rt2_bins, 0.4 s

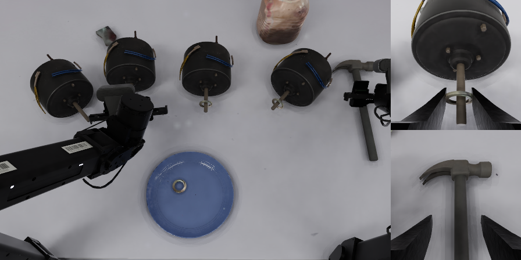R 411 -426 56, 72 -2 -69, -4 -100 -1, 54. L 384 152 58, 85 11 -51, 12 -99 -1, 31. Camera -3 -8 701, 43 1 -90, 0 -100 -1

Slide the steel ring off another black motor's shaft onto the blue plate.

0 128 128 128 128 128 128 95 118 127 132 129 128 127 208
